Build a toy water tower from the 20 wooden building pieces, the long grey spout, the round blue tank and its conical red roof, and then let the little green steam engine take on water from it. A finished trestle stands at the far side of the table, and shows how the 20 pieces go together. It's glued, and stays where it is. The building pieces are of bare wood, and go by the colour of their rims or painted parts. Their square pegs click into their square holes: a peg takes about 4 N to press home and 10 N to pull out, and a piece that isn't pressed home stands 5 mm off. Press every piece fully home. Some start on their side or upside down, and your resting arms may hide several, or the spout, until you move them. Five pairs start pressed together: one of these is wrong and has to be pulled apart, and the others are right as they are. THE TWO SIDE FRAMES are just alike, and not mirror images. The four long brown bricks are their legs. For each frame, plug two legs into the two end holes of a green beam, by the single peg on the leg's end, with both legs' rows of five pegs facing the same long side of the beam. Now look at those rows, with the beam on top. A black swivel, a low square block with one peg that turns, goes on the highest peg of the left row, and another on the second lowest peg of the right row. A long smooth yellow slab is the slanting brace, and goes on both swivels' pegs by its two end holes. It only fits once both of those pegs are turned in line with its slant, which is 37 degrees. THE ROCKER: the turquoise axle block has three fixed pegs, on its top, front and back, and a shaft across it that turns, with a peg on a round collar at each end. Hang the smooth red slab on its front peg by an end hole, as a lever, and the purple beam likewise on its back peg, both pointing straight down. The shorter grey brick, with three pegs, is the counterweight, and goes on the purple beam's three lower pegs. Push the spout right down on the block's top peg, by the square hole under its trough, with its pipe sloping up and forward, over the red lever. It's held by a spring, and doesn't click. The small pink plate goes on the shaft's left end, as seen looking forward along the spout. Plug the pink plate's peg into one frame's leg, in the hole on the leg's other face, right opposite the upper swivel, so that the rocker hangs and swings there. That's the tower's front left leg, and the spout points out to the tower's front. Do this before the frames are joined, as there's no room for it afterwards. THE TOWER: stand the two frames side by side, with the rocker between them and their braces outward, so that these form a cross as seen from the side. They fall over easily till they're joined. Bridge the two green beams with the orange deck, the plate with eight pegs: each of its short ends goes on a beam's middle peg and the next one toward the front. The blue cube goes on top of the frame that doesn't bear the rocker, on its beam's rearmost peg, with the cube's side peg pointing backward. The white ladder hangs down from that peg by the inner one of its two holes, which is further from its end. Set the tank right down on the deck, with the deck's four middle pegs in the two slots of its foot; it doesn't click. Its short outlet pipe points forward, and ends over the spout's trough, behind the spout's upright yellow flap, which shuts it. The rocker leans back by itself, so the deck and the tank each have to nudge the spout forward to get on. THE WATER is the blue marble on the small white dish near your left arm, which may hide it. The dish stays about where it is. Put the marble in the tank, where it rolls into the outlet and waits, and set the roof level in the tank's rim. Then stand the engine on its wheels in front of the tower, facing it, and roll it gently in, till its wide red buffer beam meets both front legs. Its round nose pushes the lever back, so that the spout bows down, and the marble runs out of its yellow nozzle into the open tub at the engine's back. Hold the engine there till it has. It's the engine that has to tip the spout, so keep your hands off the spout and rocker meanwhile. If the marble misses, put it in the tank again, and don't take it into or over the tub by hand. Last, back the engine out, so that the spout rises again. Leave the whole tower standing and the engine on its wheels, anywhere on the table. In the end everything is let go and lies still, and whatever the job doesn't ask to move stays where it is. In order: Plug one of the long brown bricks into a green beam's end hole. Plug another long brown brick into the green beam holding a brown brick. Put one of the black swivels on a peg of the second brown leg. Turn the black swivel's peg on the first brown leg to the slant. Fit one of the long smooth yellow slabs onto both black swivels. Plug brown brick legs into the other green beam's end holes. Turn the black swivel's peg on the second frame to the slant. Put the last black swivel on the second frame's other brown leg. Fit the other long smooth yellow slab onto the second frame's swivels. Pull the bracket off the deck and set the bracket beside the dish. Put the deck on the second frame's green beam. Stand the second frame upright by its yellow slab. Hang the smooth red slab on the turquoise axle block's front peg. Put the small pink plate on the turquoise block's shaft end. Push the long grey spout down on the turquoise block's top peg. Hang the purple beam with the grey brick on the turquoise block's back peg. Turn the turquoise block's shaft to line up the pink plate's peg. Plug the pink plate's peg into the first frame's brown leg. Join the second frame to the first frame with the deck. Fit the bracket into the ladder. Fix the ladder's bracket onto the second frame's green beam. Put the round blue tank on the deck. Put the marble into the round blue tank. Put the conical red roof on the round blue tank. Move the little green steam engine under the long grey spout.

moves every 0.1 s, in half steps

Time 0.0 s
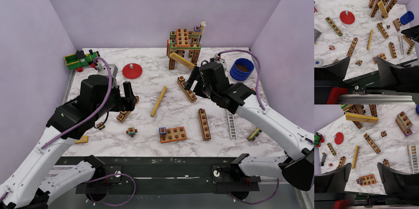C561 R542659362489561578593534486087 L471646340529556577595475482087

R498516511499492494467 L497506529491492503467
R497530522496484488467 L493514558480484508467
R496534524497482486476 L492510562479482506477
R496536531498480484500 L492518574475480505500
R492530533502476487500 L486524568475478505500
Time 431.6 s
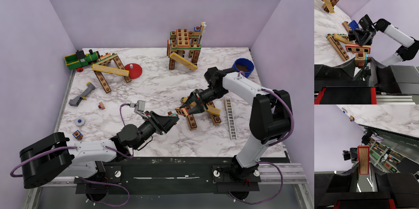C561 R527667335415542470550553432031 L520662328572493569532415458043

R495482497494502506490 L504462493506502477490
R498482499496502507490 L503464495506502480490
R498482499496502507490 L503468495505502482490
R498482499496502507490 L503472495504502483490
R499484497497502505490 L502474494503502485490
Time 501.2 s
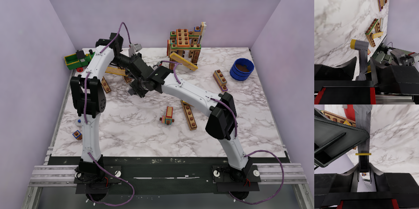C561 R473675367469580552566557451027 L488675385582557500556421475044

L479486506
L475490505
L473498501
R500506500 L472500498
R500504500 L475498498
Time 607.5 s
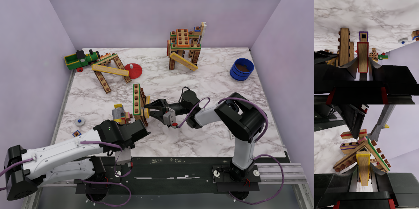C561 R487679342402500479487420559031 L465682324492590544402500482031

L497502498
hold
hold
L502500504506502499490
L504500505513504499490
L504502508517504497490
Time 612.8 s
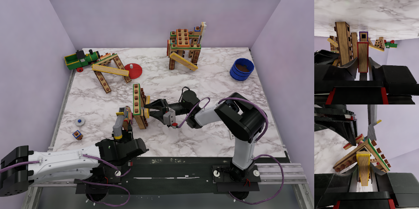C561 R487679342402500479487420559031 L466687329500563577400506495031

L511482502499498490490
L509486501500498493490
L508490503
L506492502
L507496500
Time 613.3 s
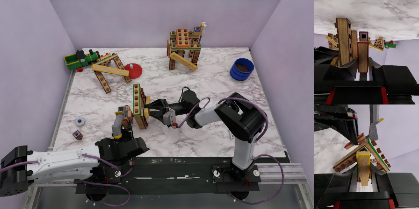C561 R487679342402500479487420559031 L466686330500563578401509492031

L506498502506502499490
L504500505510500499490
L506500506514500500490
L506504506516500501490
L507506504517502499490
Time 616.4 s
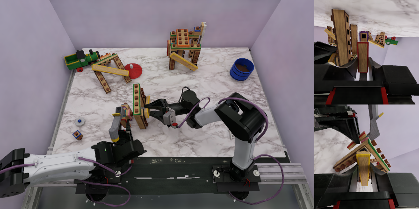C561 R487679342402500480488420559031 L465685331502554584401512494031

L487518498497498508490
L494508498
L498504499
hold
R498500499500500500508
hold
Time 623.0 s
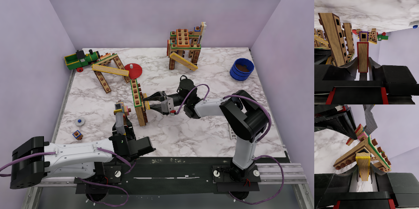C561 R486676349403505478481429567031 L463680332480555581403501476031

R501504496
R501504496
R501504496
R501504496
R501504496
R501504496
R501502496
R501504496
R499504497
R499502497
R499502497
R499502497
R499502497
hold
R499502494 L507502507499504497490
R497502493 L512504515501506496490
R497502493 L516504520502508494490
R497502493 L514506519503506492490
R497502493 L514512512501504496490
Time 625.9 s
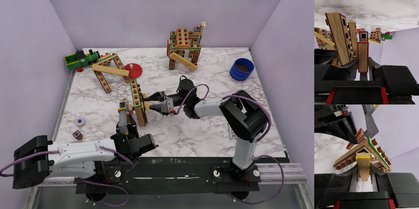C561 R486676349403504478481429568031 L467681335484554583402501480031

L511500505500502493490
L508500503
L506500502
L506500502
L506500502
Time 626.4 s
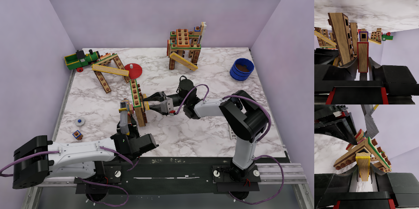C561 R485676349403504478481429568031 L468681335485554583402503481031

L504500501
hold
hold
hold
hold
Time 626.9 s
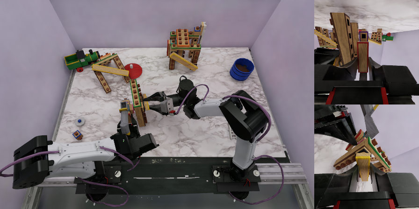C561 R485676349403504478481429568031 L469681335486554583402504481031

R493500488502494501490 L529494503500506493490
R482500476502490501490 L560490504500514486490
R476498467503488502490 L576484505501512484490
R472498460503486502490 L586478504504508483490
R472498460503486502490 L583476505501514484490
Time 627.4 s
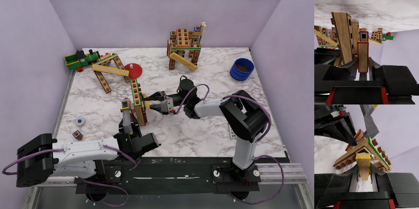C561 R486676350402504479482430569031 L470681336484553583402504479031

R471498457503484502490 L575478502499520487490
R467498452504482501490 L572482500497530483490
R467500452504482501490 L575484499496538481490
R467498452504482501490 L579486497496536473490
R467496452505482503490 L583490498499532468490
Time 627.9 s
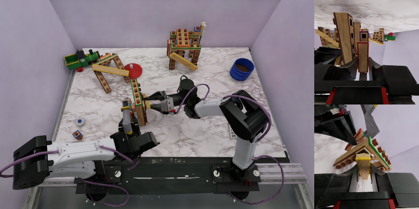C561 R486676350402504480482430569031 L470680336488554583401504483031

R469496453505482503490 L583488498501520469490
R469496453505482503490 L583488498503510471490
R469498453504482501490 L579486500499512476490
R469498453504482501490 L577484500500514478490
R481500471504488501490 L546490499496510485490
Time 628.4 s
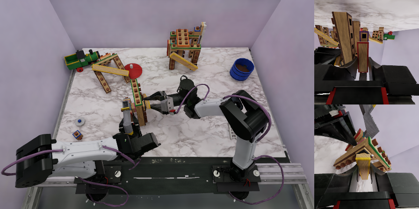C561 R486676350402504480482430569031 L470680336486552585402504481031

R491498484504492501490 L523496498495504489490
R495500489504494501490 L514498497496500492490
R501500498504496501490 L499502497496496495490
R505500503504498501490 L486502496497492498490
R509502508504500501490 L476504496497490501490
R513502513 L470506495498488503490
R516502516504502501490 L464506493497486505490
R517502518 L458508494497486508490
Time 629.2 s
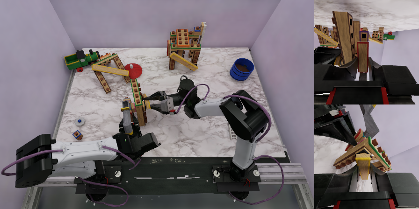C561 R486676350402504480482430569031 L470680336486552584402505481031

R518502519 L457508493497484508490
R518502519 L457508493499486509490
R518502519 L457508493499486509490
R514502512 L462508492497488508490
R509502508 L468508493497490508490
R505502503504498501490 L474508492497492505490
R505502503 L474508492497492505490
R507502507 L474508492497492505490
R507502507 L474508492497492505490
R507502507 L474508492497492505490
R507502507 L474508492497492505490
R507502507 L476506493497492508490
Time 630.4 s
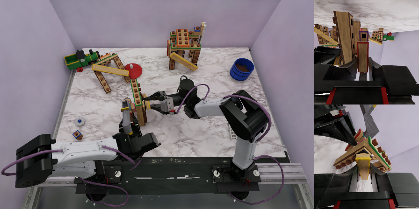C561 R486676350402504479482430569031 L470681336486552584402506480031

R508502506 L476506493497492508490
R508502506 L474506495497494508490
R508502506 L476504496499494509490
R507500504 L476504496499494509490
R507500504 L482504498500496507490
R507500504 L488502499499496504490
R508500506 L494500501501498503490
R508500506 L499498502502500501490
R508502506 L503496502501502498490
R507500504 L503498502503500499514
R507500504 L503498502502500501514
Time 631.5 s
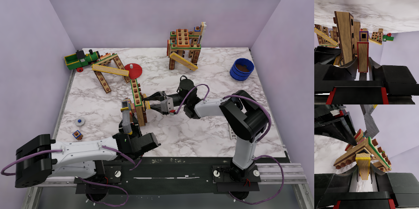C561 R486677349402505479482429568031 L470680336486553584402507479037

R507500504 L503498502502500501513
R504500505 L503500502
R503498507 L503500502
R501500506 L504500501
R501498506 L504500501
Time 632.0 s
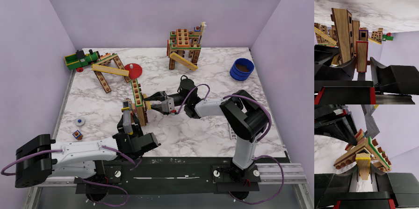C561 R487677349403505478481429568031 L470680336486552584403508479044

R499498504 L503500502
R499500504 L503500502
R499500504 L503500502
R499500504 L503500502
R499500504
R499500504
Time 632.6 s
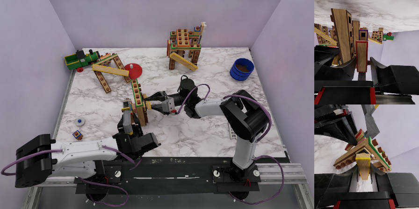C561 R487677349403505478481429568031 L470680336486552584402506480044

R499500504
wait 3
R499500502 L502496497
R500500500500500500490 L503492495501500498500
L504492491
L504490486
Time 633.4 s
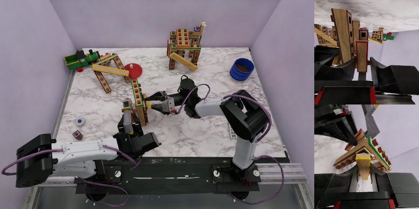C561 R487677350403505478481429568031 L471680336486553584402506480044

L505490482
L503488478
L501488477
L499488476
L495490475
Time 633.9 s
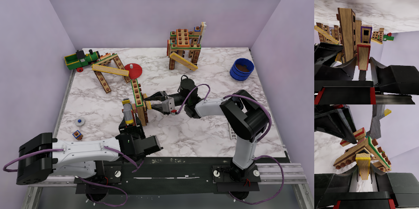C561 R487677350403505478481429568031 L473678334487553584403509480044

L493490474
L490496472501500506500
L489498469500500507500
L489498466499500509500
L489496466499500509500
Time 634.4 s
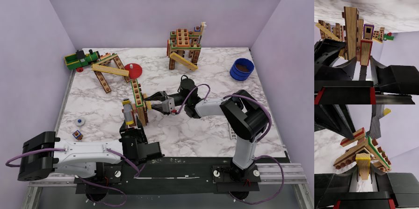C561 R487677350403505477481429567031 L474677330489552585403511480044

L478510464492500512500
L465524462487502513500
L451542458477502516519
L442558454467504517519
L424568447461502515513
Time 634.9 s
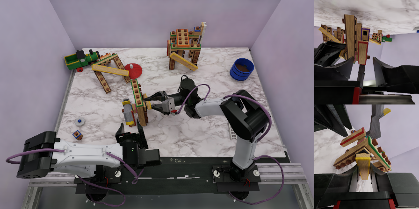C561 R487677349403505477481429567031 L472679325489557581402509481062

L415572444455502513500
L409562445456496502500
L407552448455490492500
L415534455463486480500
L434528466472488491500
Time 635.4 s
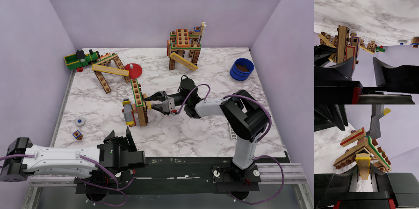C561 R487677349403505477481429567031 L462683319499572569405521477062

L447530475481492504500
L458534480484494516500
L465534484486496517500
L467530485487498516500
L468528486490498515500
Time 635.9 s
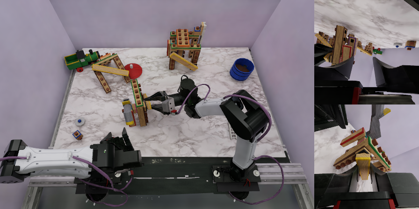C561 R487677349403505477481429567031 L459684317498575566406520473062

L473524487491498513500
L482516491494500508500
L493506496
L499502497
hold
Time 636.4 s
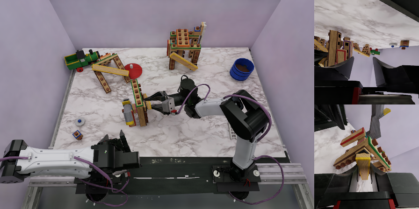C561 R487677349403505477481429567031 L456687316493577563405515471062

hold
L504498501
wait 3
L502500501
hold
L500500500
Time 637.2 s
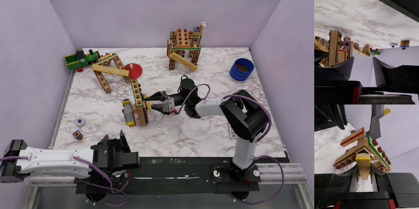C561 R487677349403505477481429567031 L456687316494577563405515472062

hold
hold
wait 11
L495486504501492488500
L491472506502484475500
L484456509503478463500
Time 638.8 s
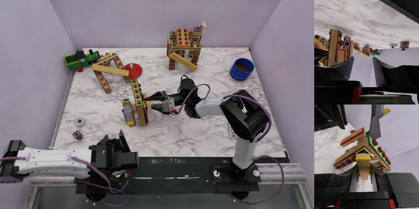C561 R487677350403505478481429568031 L455686316496577563407520470062

L479444510503472456500
L476438511504470455500
L473438508503472456500
L469442503503472456500
L466440501504472455500
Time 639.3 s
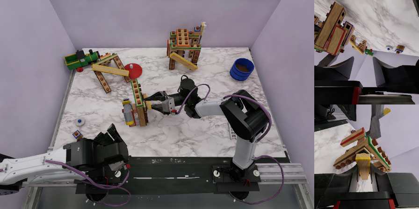C561 R487677350403505478481429568031 L451677317506574566421545458062

L467442499502470453500
L467442499499468454500
L471442497499468454500
L477440494498468453500
L487440491496470452500
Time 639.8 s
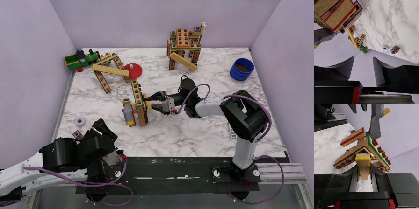C561 R487677350403505478481429568031 L443666318513569571447566446062

L490440493493466450500
L499440494493466450500
L505440496490466450500
L517438499490468450500
L519438501490466450500
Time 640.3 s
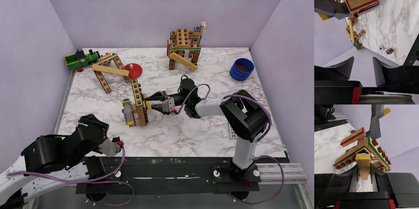C561 R487677350403505478481429568031 L441655317514567573479574436062

L524436504491466448500
L526436505492468447500
L523436506492466447500
L526434508495466446500
L531434511495468446500
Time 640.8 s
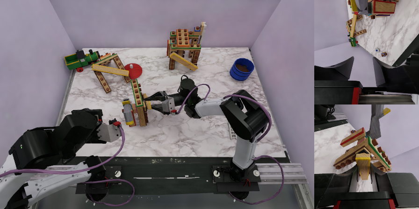C561 R487677350403505478481429568031 L443644318516565574513573433062

L532438514493466445500
L531446518492464447500
L536450522489466447500
L543458529488466449500
L547464534485464450500
